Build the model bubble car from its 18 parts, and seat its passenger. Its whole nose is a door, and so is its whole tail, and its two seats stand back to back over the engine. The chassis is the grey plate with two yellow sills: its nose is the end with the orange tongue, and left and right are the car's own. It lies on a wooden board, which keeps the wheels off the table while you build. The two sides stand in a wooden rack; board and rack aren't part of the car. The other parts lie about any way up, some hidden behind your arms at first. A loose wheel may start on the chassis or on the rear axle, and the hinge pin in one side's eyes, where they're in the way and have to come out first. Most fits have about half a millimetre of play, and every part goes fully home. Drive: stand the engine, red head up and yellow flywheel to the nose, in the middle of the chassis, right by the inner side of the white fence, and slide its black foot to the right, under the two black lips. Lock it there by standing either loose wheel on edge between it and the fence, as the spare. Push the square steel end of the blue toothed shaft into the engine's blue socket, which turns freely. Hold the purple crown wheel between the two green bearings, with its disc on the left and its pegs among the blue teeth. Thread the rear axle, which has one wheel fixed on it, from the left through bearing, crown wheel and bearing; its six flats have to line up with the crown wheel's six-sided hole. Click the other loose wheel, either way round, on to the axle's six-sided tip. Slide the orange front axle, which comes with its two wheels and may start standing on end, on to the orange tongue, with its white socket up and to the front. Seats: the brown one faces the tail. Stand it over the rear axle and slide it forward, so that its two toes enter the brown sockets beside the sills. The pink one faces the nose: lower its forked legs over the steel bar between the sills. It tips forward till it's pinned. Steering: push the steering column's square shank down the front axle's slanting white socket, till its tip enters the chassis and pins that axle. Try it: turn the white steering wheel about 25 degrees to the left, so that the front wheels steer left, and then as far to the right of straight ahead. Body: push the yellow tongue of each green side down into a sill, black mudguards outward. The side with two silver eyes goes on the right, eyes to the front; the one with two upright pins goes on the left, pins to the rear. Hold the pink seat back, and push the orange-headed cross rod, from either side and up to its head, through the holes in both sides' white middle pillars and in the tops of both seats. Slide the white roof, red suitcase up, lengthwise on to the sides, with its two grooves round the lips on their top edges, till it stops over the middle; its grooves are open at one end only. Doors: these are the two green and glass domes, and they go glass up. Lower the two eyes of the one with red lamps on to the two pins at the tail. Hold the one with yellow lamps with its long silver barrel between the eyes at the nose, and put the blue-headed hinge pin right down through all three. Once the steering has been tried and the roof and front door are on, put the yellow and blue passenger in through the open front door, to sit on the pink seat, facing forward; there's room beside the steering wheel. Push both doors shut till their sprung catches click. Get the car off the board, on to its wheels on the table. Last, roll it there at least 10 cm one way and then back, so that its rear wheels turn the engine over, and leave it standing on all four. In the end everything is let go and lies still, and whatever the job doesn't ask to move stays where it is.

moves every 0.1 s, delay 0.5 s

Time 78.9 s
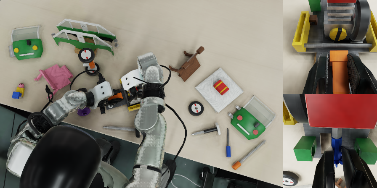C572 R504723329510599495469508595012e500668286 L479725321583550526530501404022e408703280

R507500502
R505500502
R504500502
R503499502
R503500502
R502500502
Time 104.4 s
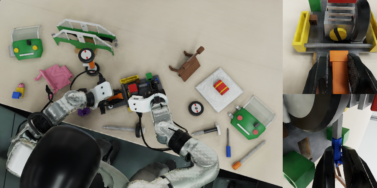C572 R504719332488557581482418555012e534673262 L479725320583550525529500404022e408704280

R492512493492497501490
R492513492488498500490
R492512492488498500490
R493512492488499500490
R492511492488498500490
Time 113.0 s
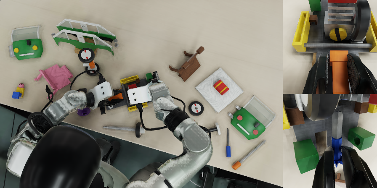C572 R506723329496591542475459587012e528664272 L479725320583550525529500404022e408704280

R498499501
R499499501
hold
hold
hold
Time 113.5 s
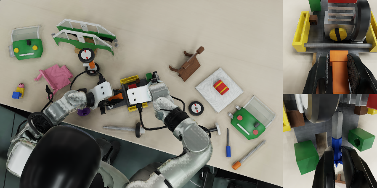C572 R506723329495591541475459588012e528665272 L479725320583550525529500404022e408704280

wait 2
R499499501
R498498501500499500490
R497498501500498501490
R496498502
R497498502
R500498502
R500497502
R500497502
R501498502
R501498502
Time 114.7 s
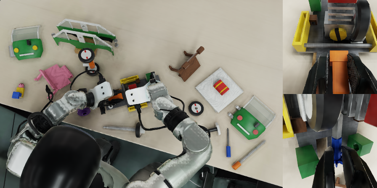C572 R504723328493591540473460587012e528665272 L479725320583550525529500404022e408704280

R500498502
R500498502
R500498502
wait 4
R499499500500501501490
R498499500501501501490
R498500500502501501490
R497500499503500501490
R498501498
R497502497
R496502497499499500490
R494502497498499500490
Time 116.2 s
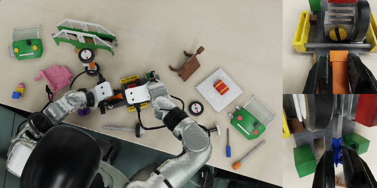C572 R503722329493591541474458587012e528664272 L479725320583550525529500404022e408704280

R493502496497499499490
R493502497497499500490
R494502497
R494502497498497501490
R494502497499497501490
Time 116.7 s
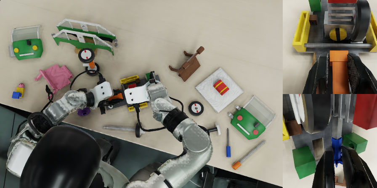C572 R503722329493590543476456587012e528665272 L479725320583550525529500404022e408704280

R495501498
R497501499
R498501500
R502501500
R503500500
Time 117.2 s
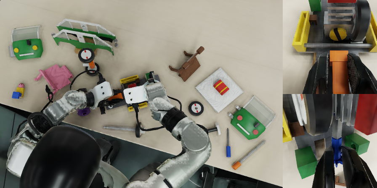C572 R502722329494591541475459588012e527665272 L479725320583550526529500404022e408704280

R502500500
R503501500
R502501500
hold
R501501499495501498490
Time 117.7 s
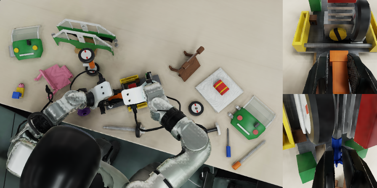C572 R501722328492591541474459587012e527664273 L479725321583550526529500404022e408704280

R500501499490500497490
R500501499486500495490
R499501499486500495490
R499501498486501495490
R498501498486500496490
R498501498486500496490
R497501498486499496490
R497501498486499496490
R499500498486500495490
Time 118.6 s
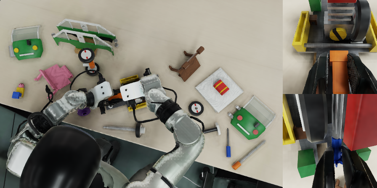C572 R501722328498596526472474593012e522663277 L479725321583550526529500404022e408704280

R498500498491500497490
R497500498495500499490
R497500498
R495500498
R493500498
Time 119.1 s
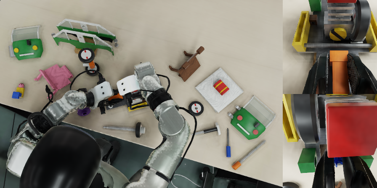C572 R499723327505600505471496596012e514663282 L479725321583550526529500404022e408704280

R492500497499499499490
R494500498
R496500499
hold
hold
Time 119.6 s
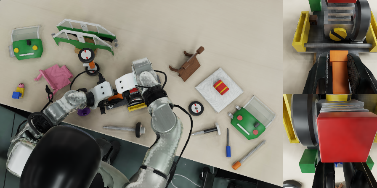C572 R498723327506600500471502596012e510664284 L479725321583550526529500404022e408704280

hold
hold
hold
hold
hold
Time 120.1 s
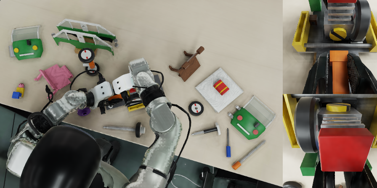C572 R497723326507600499471503596012e509664284 L479725321583550526529500404022e408703280

R502500500
R503500500
R503500500501500500514
R503500500501501500507
R502500500
R502500500
R502500500
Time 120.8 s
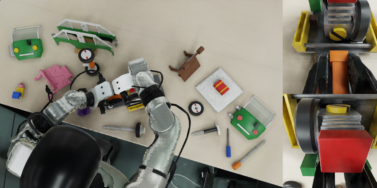C572 R496723326507600499470503595012e509664284 L479725321583550526529500404022e408703280

hold
hold
hold
hold
hold
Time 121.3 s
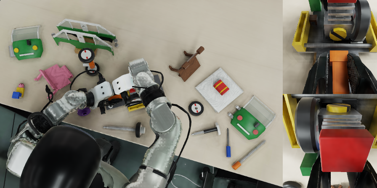C572 R497723326507600499470503595019e509664284 L479725321583550526529500404022e408703280

hold
R501491500
R501483499501500499500
R499477499
R497479499
R497484499501500500500
R498490500 L499500502500503500490
R497495501 L497501505500505500490
R497497501 L497501505500504500490
R497497501e496492501 L497501505500504500490
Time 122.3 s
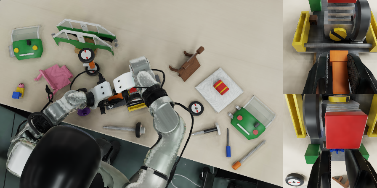C572 R498718326508600500471502596019e511661284 L479725321583550526529500404022e408703280

R497497501e496492501 L495501507500505500490
L496501506500504500490
L495500507500503500490
L494500509500504500490
L495501508
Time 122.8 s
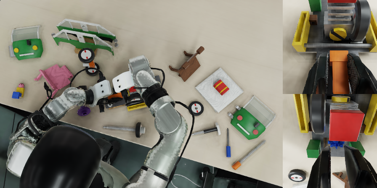C572 R498715326509600501471502596019e512659283 L479725321584550521524501403022e408702281

L496501506
L497500504
L497500504
R501499501 L497500504
R500499501 L497500504
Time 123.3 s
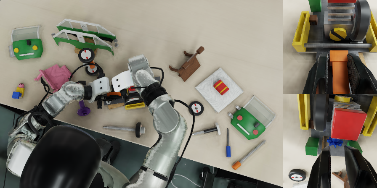C572 R497714326509600501472502596019e511657284 L478725323586549514515500401022e408701284

L497500503
L498500503
L498500503
L499500502
hold
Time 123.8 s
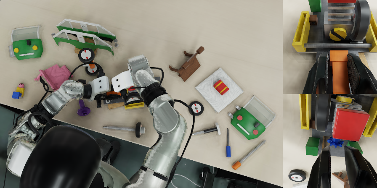C572 R497714326508600501471502596019e511657284 L478725323586549512514500401022e408700285

hold
hold
L500500501500500500514
L500500501500500500509
L500500500500500500506
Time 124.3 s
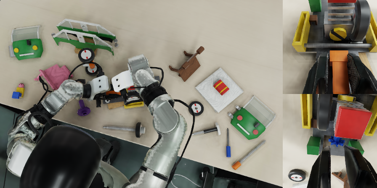C572 R497714326509600501472501596019e511657284 L478725324586549513515500401022e407700285

L501500496
L502500496
L502500497
L502499497
L502499497
L502499498
L501500498
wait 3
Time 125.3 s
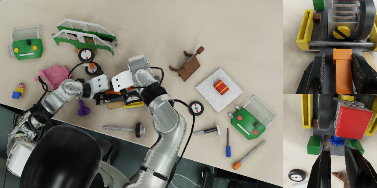C572 R497714326509600501472501596019e511657284 L477725325585550515517501401030e407700285

hold
L491495498
L482489497
L476483498501501501500
L475481498502502501500
L475480496505507505500
L474479494508511508500
L477480493511514511500
L479483491511514511500
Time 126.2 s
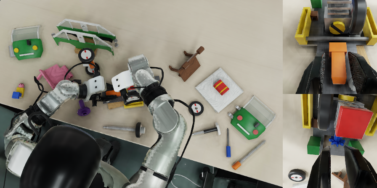C572 R497714326509600501472501596019e511657284 L473724323585550514515501401030e404699283

L482486492511514511511
L482488492512514512511
L483490492512514512516
L484492491512514512511
L485494491512514512515
